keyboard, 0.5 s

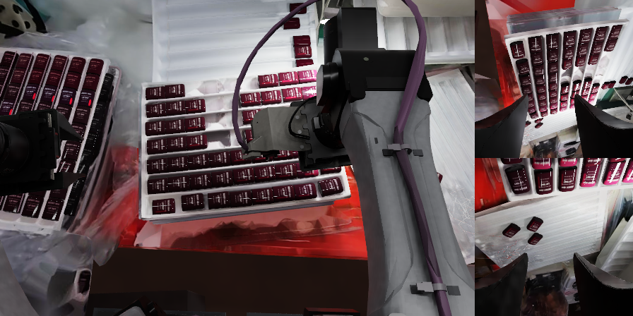R 147 537 244, 0 98 19, -11 -19 97, 48. L -249 485 201, -5 96 26, -10 -27 96, 49. Camera 800, -3 93 38, 100 4 0

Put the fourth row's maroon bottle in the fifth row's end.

esc
